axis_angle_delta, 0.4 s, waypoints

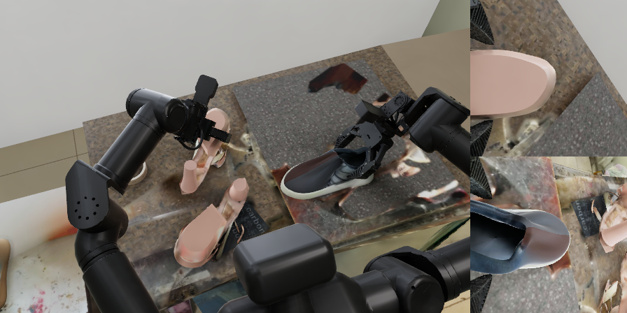R 377 -324 80, -5 63 -77, 99 -8 -14, 91. L 610 -9 85, 44 -30 -85, -64 -77 -5, 93. Camera -81 129 1017, 52 -16 -84, -30 -95 0

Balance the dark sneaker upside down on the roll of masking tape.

right position: 0.1 0.0 0.0; rotation: -0.82 -0.25 0.52 0.1; gripper: 4.2
left position: -0.6 0.3 0.8; rotation: 0.71 0.28 -0.65 0.4; gripper: 9.5
